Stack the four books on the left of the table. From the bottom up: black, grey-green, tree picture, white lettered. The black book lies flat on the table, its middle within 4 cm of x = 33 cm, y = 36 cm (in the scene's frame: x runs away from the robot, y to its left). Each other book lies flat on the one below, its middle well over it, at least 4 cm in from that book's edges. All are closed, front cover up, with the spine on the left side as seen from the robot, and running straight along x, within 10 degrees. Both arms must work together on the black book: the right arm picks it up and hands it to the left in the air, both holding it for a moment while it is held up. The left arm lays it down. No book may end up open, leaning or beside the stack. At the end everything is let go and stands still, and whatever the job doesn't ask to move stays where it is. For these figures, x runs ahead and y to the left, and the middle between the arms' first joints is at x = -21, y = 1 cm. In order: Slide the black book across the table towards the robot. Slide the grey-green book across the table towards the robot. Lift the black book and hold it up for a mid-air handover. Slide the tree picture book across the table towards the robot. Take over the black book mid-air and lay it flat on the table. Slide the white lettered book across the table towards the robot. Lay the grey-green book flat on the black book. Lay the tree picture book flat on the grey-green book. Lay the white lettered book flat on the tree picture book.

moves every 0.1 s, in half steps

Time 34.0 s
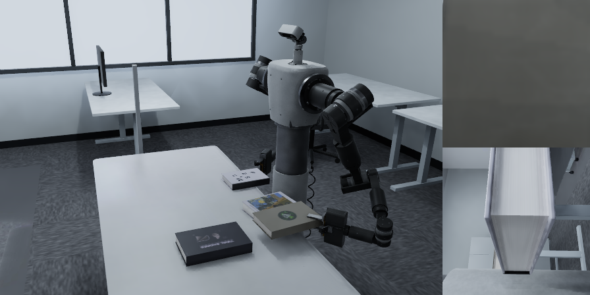C520 R549729783453500412501600500079e630662821 L584713614415501552499400499036e658686656

L407460475e465522474
L395466472497504501490e455526466
L393472472
L388474468496502501490
L388478470496504501490
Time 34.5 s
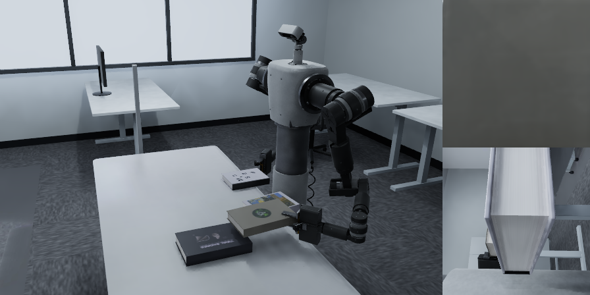C520 R549729783453500412501600500079e630662821 L556706607416503554497400500036e644693648

L388478470493504502490
L388480468492502499490
L388484470490504498490
L386488469485504499490
L388494470482502498490e411508453
